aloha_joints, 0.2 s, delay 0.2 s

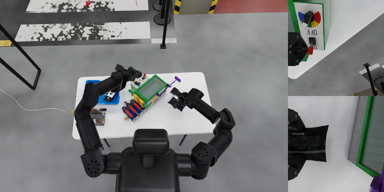R joints -61 -49 74 -89 -43 58 24, 538 -247 65, 24 19 -95, 80 -59 8, 56. L joints -110 25 -128 -73 -157 -1 27, 693 62 267, 47 -40 -79, 60 -51 61, 0. Camera -93 15 1377, 47 1 -88, 1 -100 -1
[-1.928, 0.428, -2.234, -1.272, -2.746, -0.023, 0.480, 0.00, -1.066, -0.861, 1.285, -1.560, -0.758, 1.012, 0.423, 0.52]

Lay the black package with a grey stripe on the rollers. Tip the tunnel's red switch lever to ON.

[-2.065, 0.639, -2.299, -1.596, -2.747, -0.190, 0.444, 0.00, -1.064, -0.943, 1.319, -1.896, -0.758, 1.086, 0.355, 0.28]
